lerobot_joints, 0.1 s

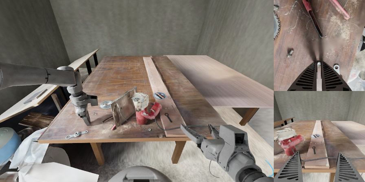R joints -142 4 8 -166 5 -25 8, 220 -247 190, 93 3 -36, 2 -100 -3, 119. L joints -23 55 117 -85 -28 40 -56, 395 350 17, 1 -1 -100, -96 -28 0, 12. Base. Camera -116 26 603, 84 0 -54, -1 -100 0
{"right_j1.pos": -142.4, "right_j2.pos": 4.3, "right_j3.pos": 7.8, "right_j4.pos": -165.8, "right_j5.pos": 5.1, "right_j6.pos": -24.6, "right_j7.pos": 7.7, "right_grip.pos": 99, "left_j1.pos": -23.0, "left_j2.pos": 54.6, "left_j3.pos": 117.5, "left_j4.pos": -84.9, "left_j5.pos": -28.1, "left_j6.pos": 39.8, "left_j7.pos": -55.9, "left_grip.pos": 10, "forward.pos": 0.0, "left.pos": 0.0, "turn_left.pos": 0.0}

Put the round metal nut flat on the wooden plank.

{"right_j1.pos": -142.4, "right_j2.pos": 4.3, "right_j3.pos": 7.8, "right_j4.pos": -165.8, "right_j5.pos": 5.1, "right_j6.pos": -24.6, "right_j7.pos": 7.7, "right_grip.pos": 99, "left_j1.pos": -23.6, "left_j2.pos": 54.8, "left_j3.pos": 117.6, "left_j4.pos": -85.4, "left_j5.pos": -28.0, "left_j6.pos": 40.0, "left_j7.pos": -56.4, "left_grip.pos": 7, "forward.pos": 0.0, "left.pos": 0.0, "turn_left.pos": 0.0}
